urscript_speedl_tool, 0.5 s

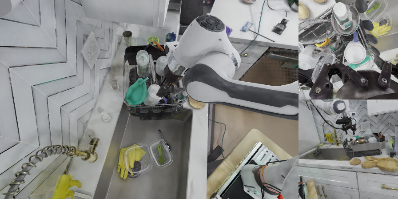R 59 559 340, -26 97 5, -44 -7 -89, 84. Camera 765, 0 89 45, 100 0 0

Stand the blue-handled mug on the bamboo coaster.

speedl(in_tool([0.002, -0.002, 0.013, -0.01, 0.00, 0.01]), a=5)
rq_move(0)
